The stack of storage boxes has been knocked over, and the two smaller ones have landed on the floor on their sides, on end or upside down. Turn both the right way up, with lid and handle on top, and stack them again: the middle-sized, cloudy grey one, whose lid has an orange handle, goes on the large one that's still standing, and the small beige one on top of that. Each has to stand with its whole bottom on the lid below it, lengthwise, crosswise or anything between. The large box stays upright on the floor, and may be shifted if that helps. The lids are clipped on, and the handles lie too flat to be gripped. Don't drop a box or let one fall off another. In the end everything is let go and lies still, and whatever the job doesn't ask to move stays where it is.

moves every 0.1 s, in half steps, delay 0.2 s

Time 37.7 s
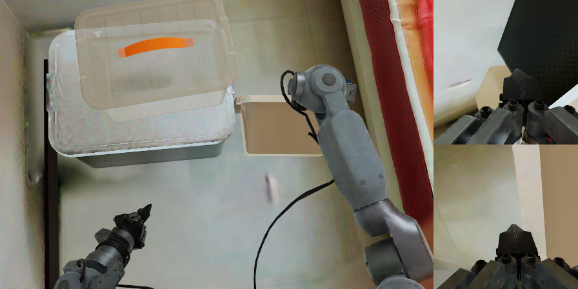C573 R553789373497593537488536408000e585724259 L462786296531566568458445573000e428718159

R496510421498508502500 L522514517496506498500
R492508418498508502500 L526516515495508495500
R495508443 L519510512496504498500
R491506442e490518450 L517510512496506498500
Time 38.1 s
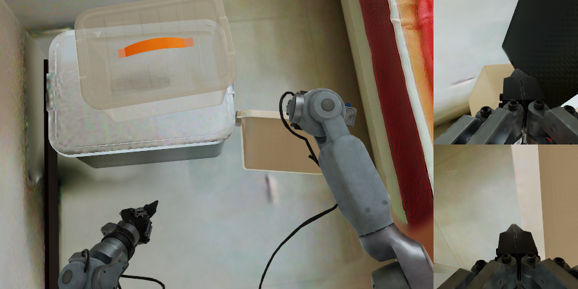C573 R552789360498593537482536409000e588728248 L466788299535568565460448576000e427721164

R490502432498504500500e486522438 L525514513494508497500
R484506436 L520512515496506498500
R482506435498498500500 L521512513496506498500
R483504427498494498500 L523516513495508495500
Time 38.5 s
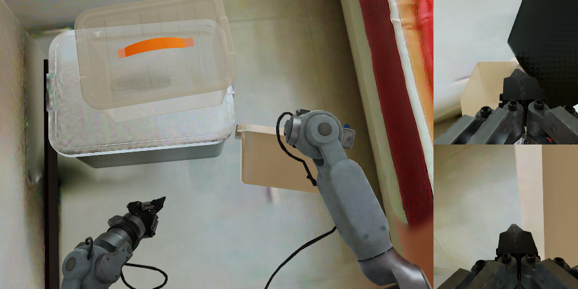C573 R551790348500593537480536409000e588731238 L470790301539569561462452579000e427724169

R480506433498494498500e485514440 L522510515497508496500
R478508433e470518436 L518510514496506498500
R469506428498502502500 L525512513496508498500
R476506437 L521510511496506498500
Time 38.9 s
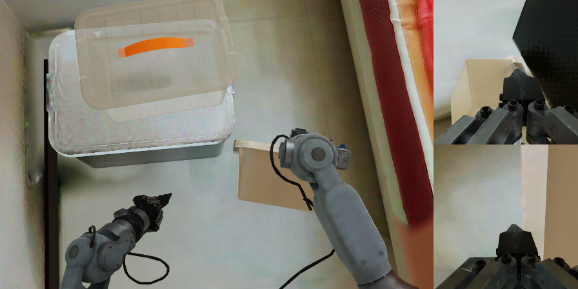C573 R549790337501593537483537409000e588732228 L473793304543570557465455582000e427727175

R472506436498502500500 L519510510496506498500
R468504430498506498500e458510436 L521512511496508498500
R470506446e450512445 L515508508
R487498462496502503500 L517508510498506498500
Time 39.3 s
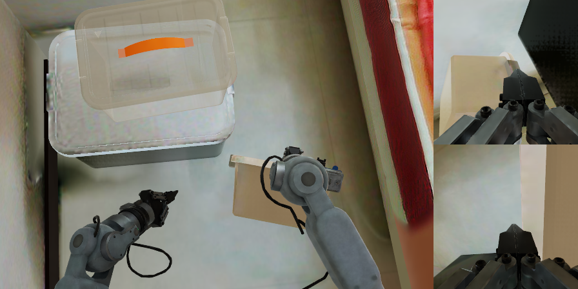C573 R545789326503592538481538410000e585734218 L477795306547571553469458585000e427729180

R515484478 L525514513496508498500
R539476491504504502500 L524512515496506498500
R562476504505506505500e505494462 L521510511496504500500e492506529
R558484505504504502500e498496469 L513506506e489502521
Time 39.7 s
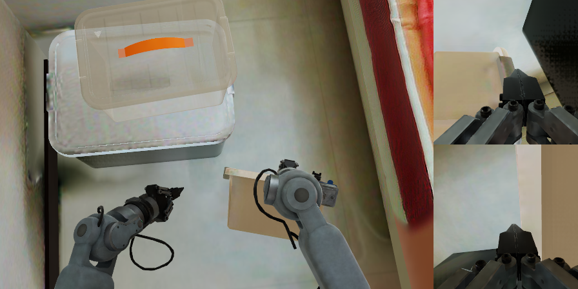C573 R543788319502593536479536409000e580735211 L481798309550571549472460587000e427730186

R555494493505508507500 L511506507498504500500
R564500484507510509500 L511508507496506498500
R571502479507512507500 L511506507
R566502474507514507500 L511506507
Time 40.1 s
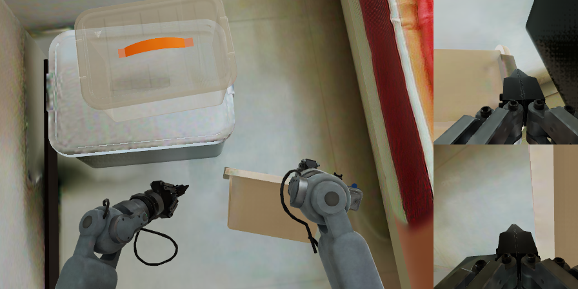C573 R554785319500591540473539412000e582733203 L483799310552572546474462589000e426731190

R560504469507514509500 L514506504498504500500
R554504468505512509500 L510504503
R541504475503508506500 L505502505
R533502480503508504500 L508502501
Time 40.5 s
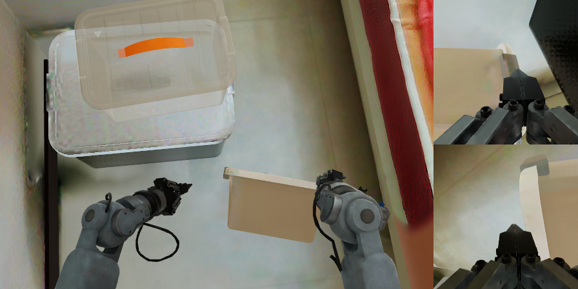C573 R567786314498589546463541417000e583729191 L485800312553572544476463590000e426732193

R527502481503508504500e514484471 L508502501
R522502483501506504500e519482476 L506500503e491498509
R524502485 L504502502498502500500e489498509
R518500488502504502500
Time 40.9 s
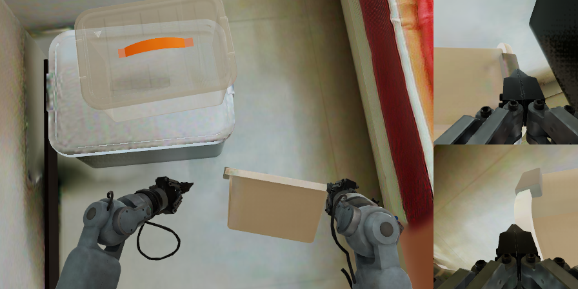C573 R573786311496588548457542420000e583726184 L486801312553572544476463590000e426732194

R515500490
R513502490502504502500e512488485 L502500498
R513502492501504504500e516486486 L504502499
R513502490
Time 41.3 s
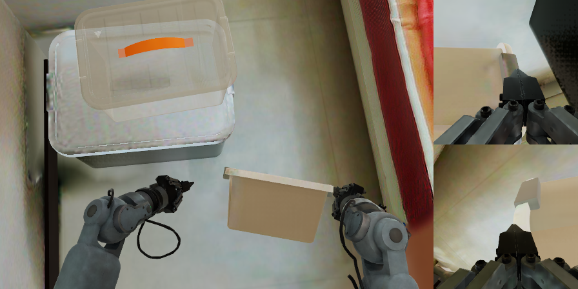C573 R576787309496587549454542422000e585725181 L486801313554573543477464590000e425732196

R509500493
R504500497
hold
hold
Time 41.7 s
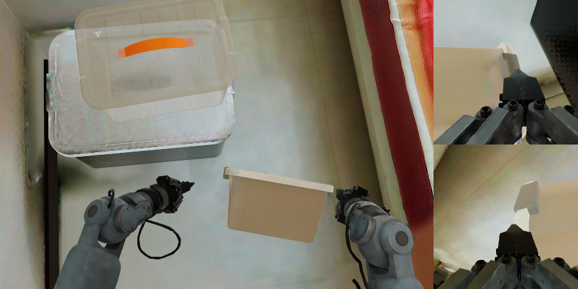C573 R578787307496587549452541423000e586723180 L487801312554573543477464590000e426732196

hold
R510528497501504504500 L520510504498502500500
R520554498501510508500 L537522511496502498500
R522576489499510510500 L549528514494502497500
R513578492501506512500e506496499 L546534516492500499500
R509558493499506510500e522494503 L535524512
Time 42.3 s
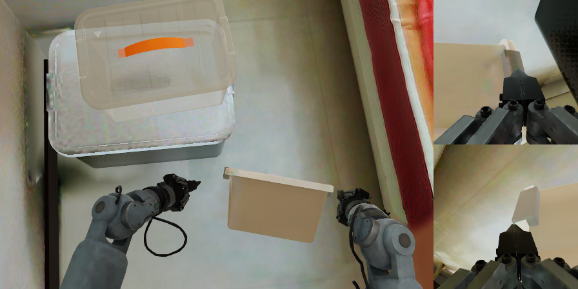C573 R580793308494586551448541425000e584723179 L492804314555573541477466591000e428733199

R503556488499500508500 L537524511494502499500e506502535
R487560492501498512500 L543530513494502499500e507502543
R479550493499498512500 L543524509496502498500
R471526503501496510500e519500510 L541516497497502496500
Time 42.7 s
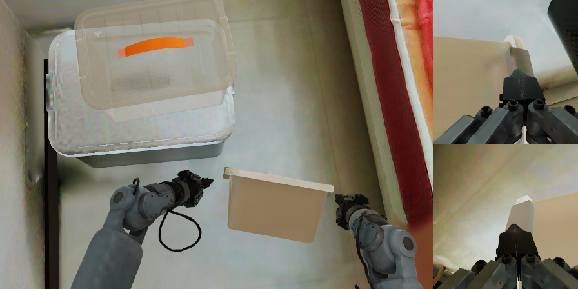C573 R580805307488584552443537426000e586723179 L500809316556574537478470593000e432735205

R465510508503496508500e525496509 L535510494497502494500
R465508504500496504500 L535506496499502494500e496500514
R472506501499496506500 L523502497499500496500e488496513
R471500503501496506500 L519500490499504496500
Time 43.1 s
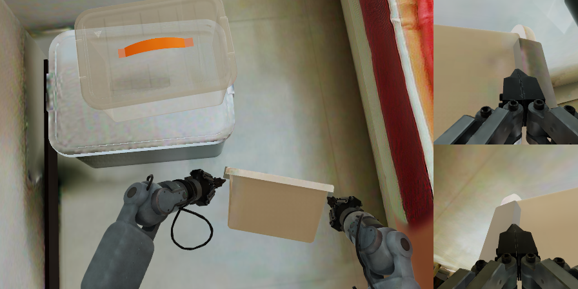C573 R577810307483583553442535426000e587723180 L507812317558573535478473594000e435736210

R472494499503494506500 L518494484499504492500
R472488497503492508500e519488494 L515490480499504490500
R469476488507490509500e520480482 L512476471499502488500
R466466484511486507500 L508464467502500486500
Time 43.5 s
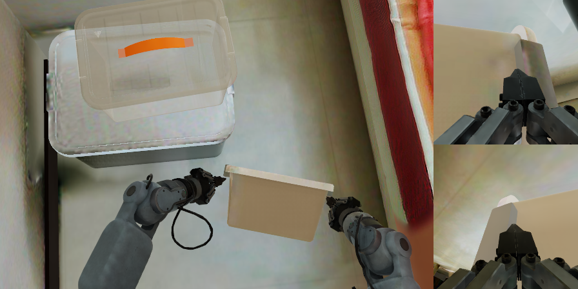C573 R576811307481583553443534426000e588722180 L507812317559572535477474594000e433735210

R463462477513486508500 L504458464506500487500
R466456480513488506500 L507454463508500485500
R465452477514488504500 L505450460508498487500
R462450479516486504500 L501448460508498487500e506492432
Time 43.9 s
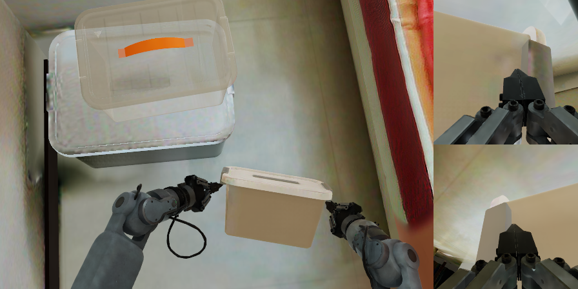C573 R574805304476579557447538424000e591718175 L505807312564567538474473593000e430734203

R461448477516486504500 L499442460510498487500e511492427
R461446477516486502500 L497442461511498489500
R456438482518486500500 L495436463515496492500
R451436486520484500500 L488434464517496494500
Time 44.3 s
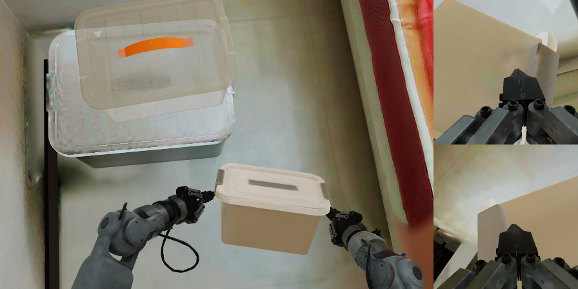C573 R571796299471573563453546425000e592711167 L502798306566561544469469590000e429732190

R449432490522484499500 L485430460519494494500e507472414
R445430489522484499500 L481426461523494497500e513466409
R439426490524482499500e513460473 L475424461524490499500
R435426490524480499500e519460478 L470420462526488503500
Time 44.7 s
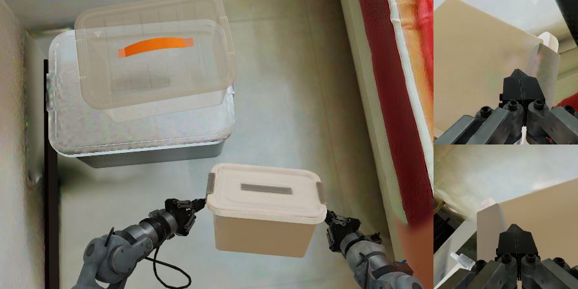C573 R565784297468564570461558429000e592704160 L496787300565553554464459584000e427726175

R433428492522480499500 L469424460526488505500
R432428496524482501500 L468424462525486507500
R434430500524482501500 L468430466525486511500
R438438498520484500500 L472432468525486511500
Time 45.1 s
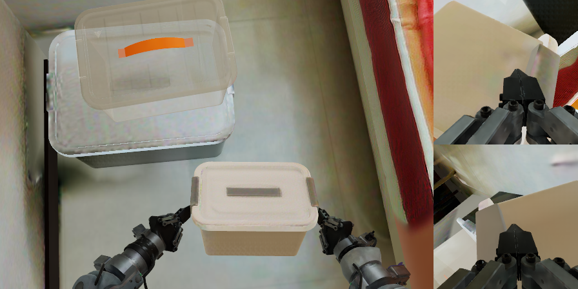C573 R556770296462553576471571436000e594698156 L487773294556545570458442570000e428716157

R454460498512490501500e512490499 L490456481514492504500
R472482497504494502500e512494503 L507482489
R479494493500494504500 L512490498
R479494493 L512490498
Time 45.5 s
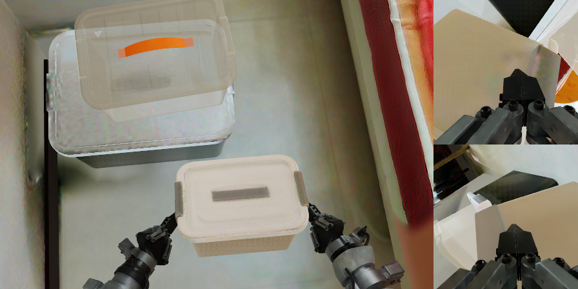C573 R550761297458544579476579443000e595696154 L481764289546539580457431559000e430707146

R480494496 L512490498
R480494496 L513490496
R481494494 L513490496
R480494496 L514490498
R480494496 L514490498
R480494496 L514490498
R475470503512494499500 L508468501513502506500
R469448510523490497500 L501444504525500511500
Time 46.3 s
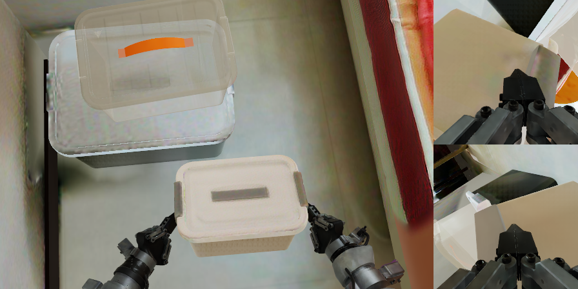C573 R549761297457544579476578443000e596695155 L481764289546539580457431558000e430707145

R466432516527488497500 L501428506531500514500
R464428518529488497500 L499424506532500516500
R461422519531488498500 L497418510532498516500
R459418521531488498500 L495418509532498516500
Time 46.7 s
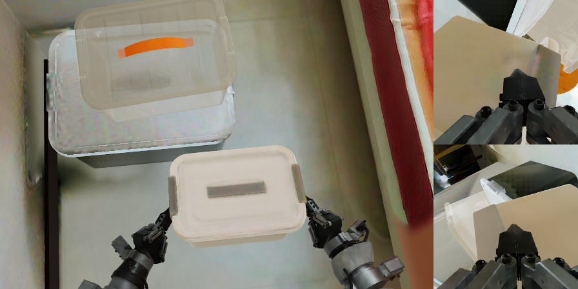C573 R547752300455534583482587455000e596695155 L478755291541530587465418545000e431704143

R457414523531490498500 L492414513532496518500e491488493
R455410525533490496500 L490412517532496518500e490492497
R454406527532490498500 L492408517532498518500
R454404527531492498500 L490408517530496520500
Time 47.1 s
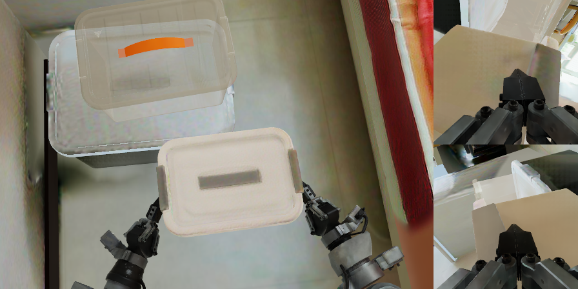C573 R542737305452517586488596474000e596698156 L474739295533514593477405522000e431701141

R451402524532492498500 L488402519532496520500
R451400524534492500500e502534531 L487398521534496518500
R446396530530492500500e503542541 L482396528530494518500
R443394535527494497500 L479392536528494518500
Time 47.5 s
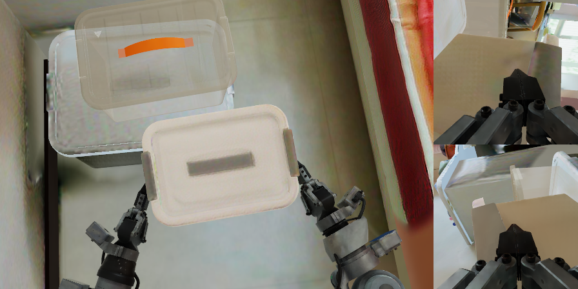C573 R537719311450500587493600496000e595704161 L469722299527498596492400500000e431702141

R441396549519494496500 L479394552519494512500
R440404561508494497500 L480404566509494509500
R441408571506494499500 L480408578507494507500e481574586
R440414577506494501500 L483414587505494505500e479580608
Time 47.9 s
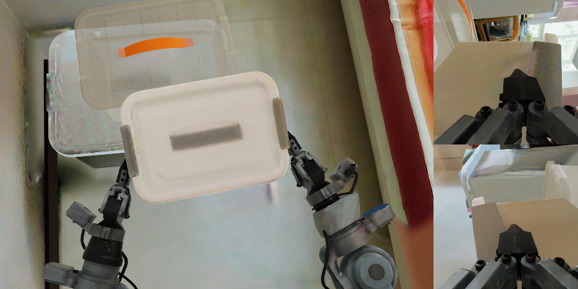C573 R530702322450490586497600509000e594714172 L462704309521489597505401488000e431709148

R445438570504494500500 L490436577
R450458560502494500500 L496452566504502500500
R449472556498492500500e492530600 L496472564
R458478531500492502500e502516569 L505478539502504502500
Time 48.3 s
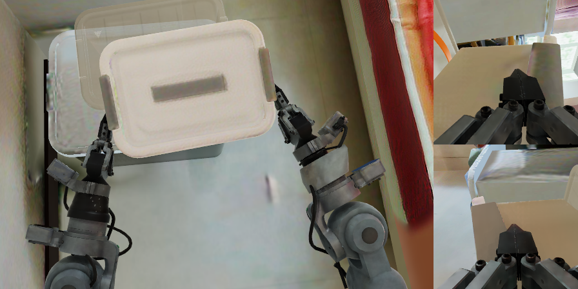C573 R523690338450490586498599510000e590727194 L455692326515489598508401487000e428723166

R454488531500492500500 L501488538498506498500
R446500542496492500500 L495500554495506493500
R443496549496492500500 L490496561497506496500
R441500549496492500500 L491500559493506491500
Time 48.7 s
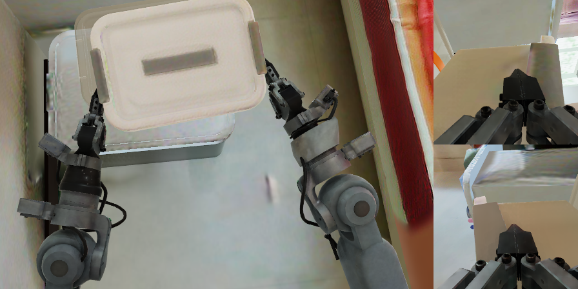C573 R519688349450493586499600508000e589732209 L451690336514491599507401490000e427728179

R439502551494492501500 L490504561491506489500
R447504540494492501500e497498570 L496500550495506491500
R447506540494492499500e503492571 L498504550493506489500
R442512543492490497500 L495510554492508487500
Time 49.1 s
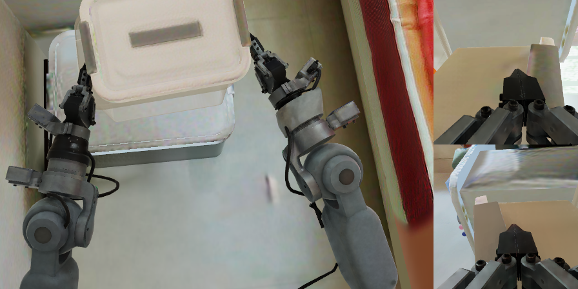C573 R513689362450497586499600504000e584734224 L445692349513496599500400495000e425732194

R450508528494490499500 L501502538495506491500
R455510521494492501500 L506508531497506496500
R457518521494492499500 L508514531495506495500
R457516519494492499500e505490539 L508516531494506497500
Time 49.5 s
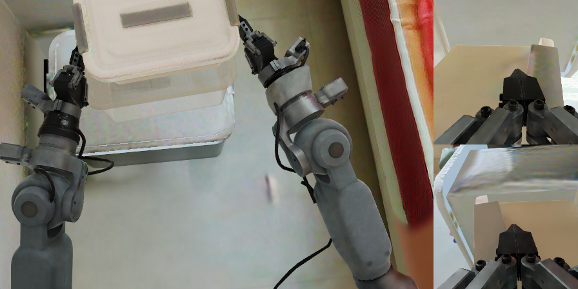C573 R508691371449501586500600498000e583733236 L440694358514500599494400501000e425733204

R463516507496492500500e515488528 L516514520496506500500
R468516500498494500500 L521516511498506500500
R472518497 L523516507500506500500
R472512497498494500500 L524514505500506500500e490496501
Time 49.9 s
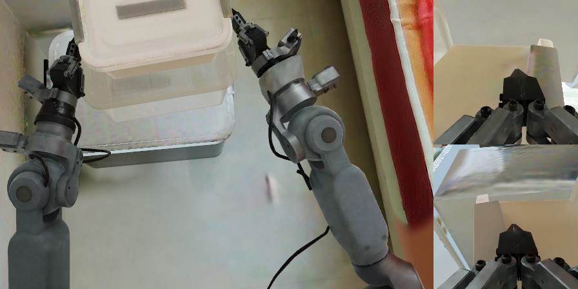C573 R505695377448505585501600495000e584731241 L437698364513504599492400505000e424733208

R473508493498494500500e511494509 L526510503498506500500e488496501
R473508491500494500500e513494508 L524510501498506500500
R473512491500494500500 L524510501500506500500
R473514493498494500500 L524514501500506500500
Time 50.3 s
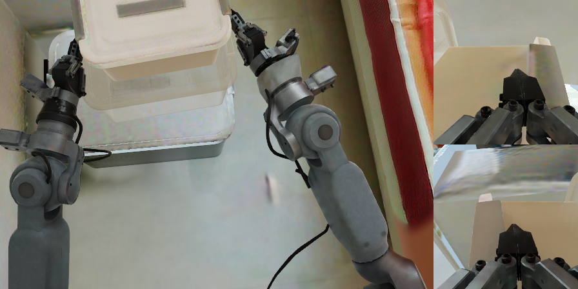C573 R505697378449506586501600494000e584731242 L437700365513504599492400505000e423732209

R475514491498494500500 L526514501498506500500
R475508489498494500500 L526512499498506502500
R475504489498494502500 L524506499500506500500
R475504489500494502500 L525504497500506500500
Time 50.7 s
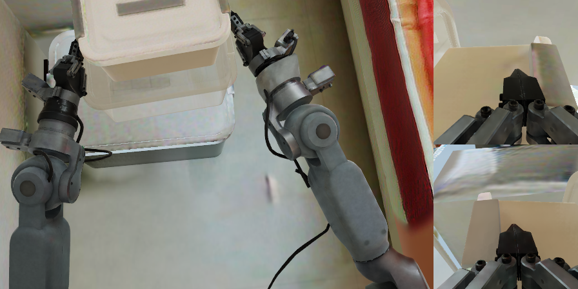C573 R505699379448506585501600493000e585730243 L437702366513505599492400506000e423732209

R477502489500494500500 L525504497500506500500
R477502487500494500500 L525502497500506500500
R475502487500494500500 L525502497500506500500
R477500487500494500500 L525502497500506500500
